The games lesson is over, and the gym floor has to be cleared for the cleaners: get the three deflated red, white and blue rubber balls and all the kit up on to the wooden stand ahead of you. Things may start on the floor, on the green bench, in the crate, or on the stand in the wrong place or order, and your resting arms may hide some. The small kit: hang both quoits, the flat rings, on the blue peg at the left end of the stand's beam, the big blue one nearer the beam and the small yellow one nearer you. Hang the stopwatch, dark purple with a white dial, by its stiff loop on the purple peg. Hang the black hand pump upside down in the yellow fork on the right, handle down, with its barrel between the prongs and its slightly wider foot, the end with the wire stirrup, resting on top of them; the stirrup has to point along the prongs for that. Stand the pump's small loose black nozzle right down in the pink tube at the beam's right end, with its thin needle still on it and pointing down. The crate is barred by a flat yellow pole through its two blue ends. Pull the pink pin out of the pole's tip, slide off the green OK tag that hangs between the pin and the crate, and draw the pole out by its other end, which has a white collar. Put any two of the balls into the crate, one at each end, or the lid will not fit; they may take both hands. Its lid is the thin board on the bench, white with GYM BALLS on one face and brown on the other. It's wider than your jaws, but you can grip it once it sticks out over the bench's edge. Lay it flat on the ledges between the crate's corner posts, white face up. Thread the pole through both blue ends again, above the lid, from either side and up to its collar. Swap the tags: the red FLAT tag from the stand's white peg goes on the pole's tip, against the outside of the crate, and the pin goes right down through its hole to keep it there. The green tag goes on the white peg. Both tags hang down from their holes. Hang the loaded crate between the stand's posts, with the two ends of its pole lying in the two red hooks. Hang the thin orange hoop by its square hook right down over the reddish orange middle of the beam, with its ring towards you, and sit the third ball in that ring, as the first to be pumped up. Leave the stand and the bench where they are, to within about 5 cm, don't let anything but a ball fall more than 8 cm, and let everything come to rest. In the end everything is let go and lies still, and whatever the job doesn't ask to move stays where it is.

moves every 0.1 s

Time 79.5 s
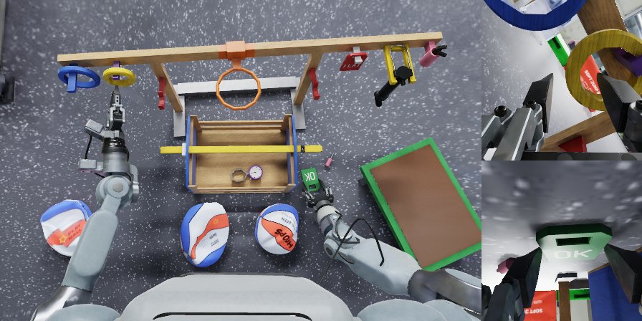C577 R559805301486564575402500481059e612682212 L404720352491500600550414504039e396695191

R500501499500500500515 L503503510500495500500
R501501499 L499503512
L496501513
L497502513
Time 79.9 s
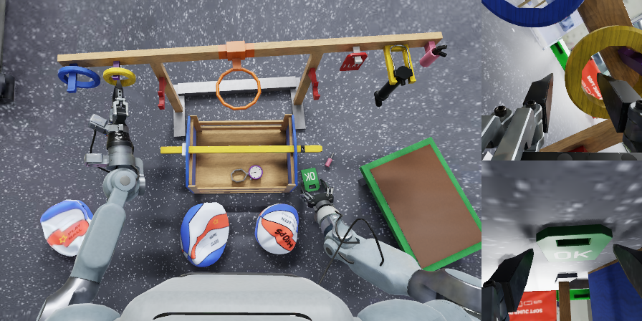C577 R559805301486564575402500481074e612682212 L404720357487499599550414506039e399698195

R501494492 L498502507499500500466
R503488485 L498502502499500500466
R502483480 L499502500500500501478
R501481479 L499501500500500501492
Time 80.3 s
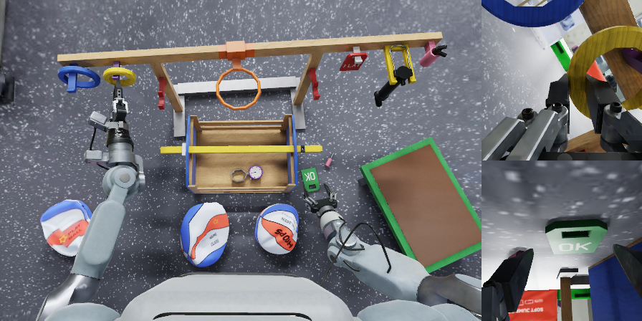C577 R561801296486564575402501481074e615679210 L404720359487500599550414506015e399698197

R500482480 L499501500500500500492
R500485482 L499501500500500500492
R498491490
R498496497
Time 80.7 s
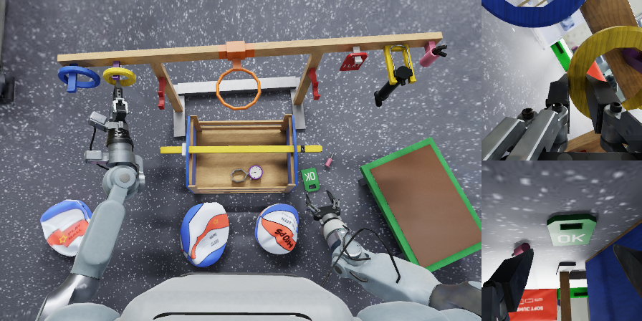C577 R562796289486564575402500481074e619673207 L404720359487500599550414506015e399698197

R498498501 L499495499
L499489499
L501489494
L502492489
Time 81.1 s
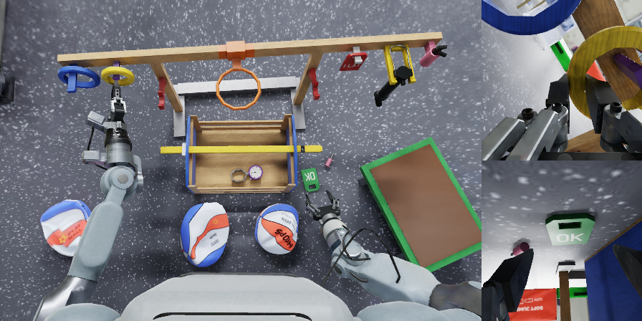C577 R561796289486564575402500481074e619673207 L404718357487500599550414507015e398697195

L501497483
L500497482
Re499501494 L501497484
Re499501494 L501497490e503500489
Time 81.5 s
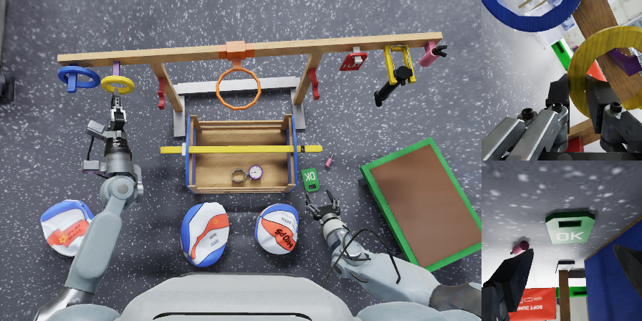C577 R561795290486564575402500481074e619673206 L404718351487500599550414507015e397696190

L501497492e504500491
L501497492
L501497492
L501497492
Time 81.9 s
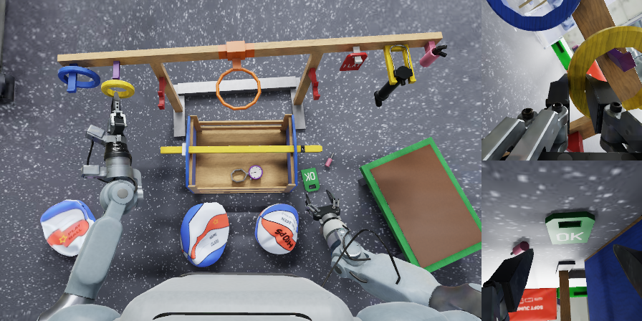C577 R561795290486564575402500481074e619674206 L405718348487500599550414507015e397695187

L500497492
L500497493
L500496496
L500496499
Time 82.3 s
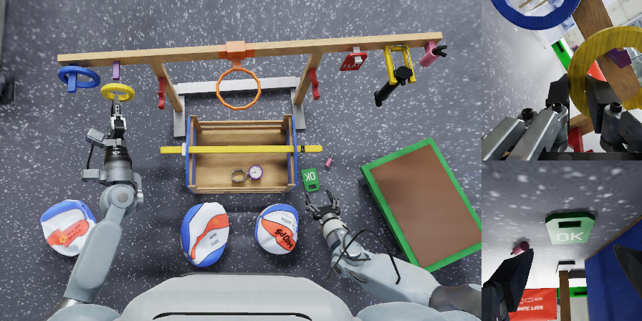C577 R561795290486564575402500481074e619674206 L405718345487500599550414507015e397695185

L500497500
L500497500
L500497500
L500498500
hold
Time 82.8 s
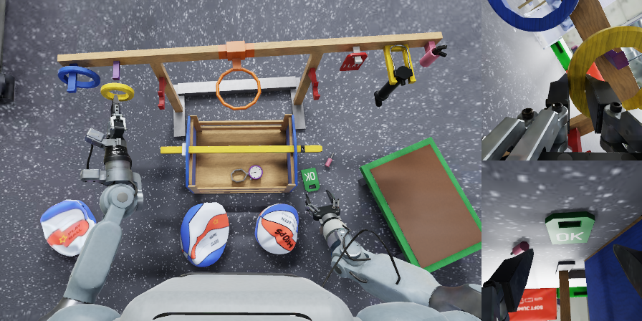C577 R561795290486564575402500481074e619674205 L405717346487500599550414506015e397694184

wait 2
L492499495499498500490
L484498490498497501490
L479496485498497501490
L477495482498498501490
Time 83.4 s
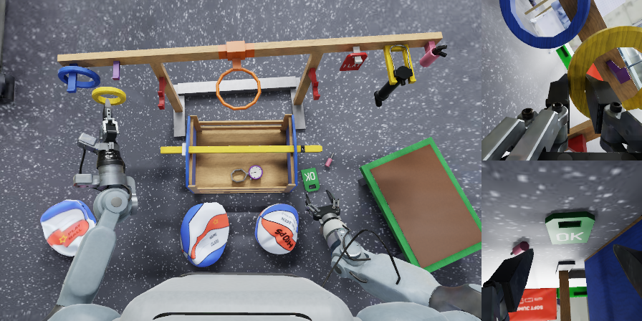C577 R561795290486564575402500481074e619674205 L398716341484502599551414510015e395692180

L475496482
L475496483
L473498490501501499490
L473500496502502499490e497495494
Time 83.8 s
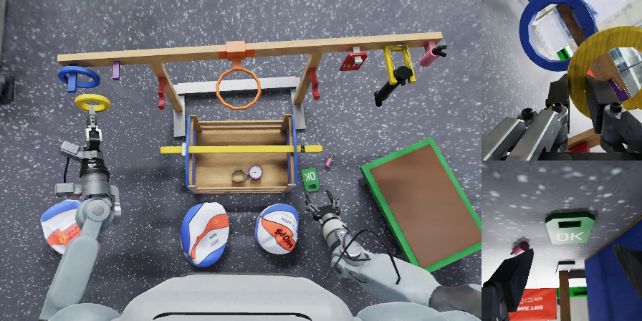C577 R561795290486564575402500481074e619674205 L390714336484501599550414509015e392687175

L479503498e500499497
L481505501500501499490
L485504504501503499490
L481503505501502500490
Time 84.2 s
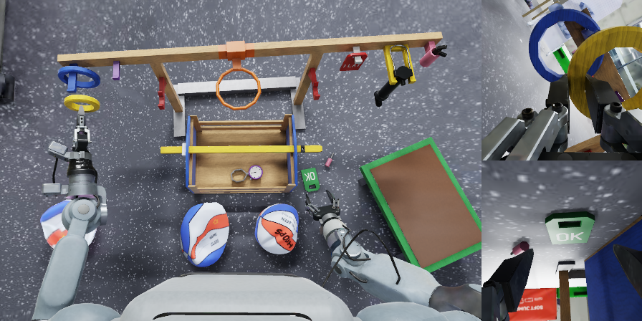C577 R561795290486564575402500481074e619674205 L382715336488499599549413505015e390686175

L485504504501501499490
L491503502
L493503502
L493502503501501500490
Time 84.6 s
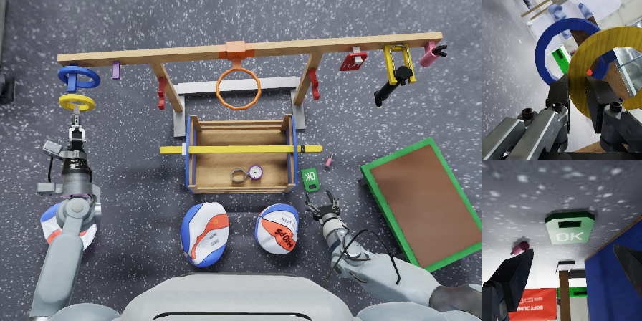C577 R561795290486564575402500481074e619674205 L379715337488498599549413504015e390686176

L492502503501502500490
L491503503
L491502503500501500490
L493501503
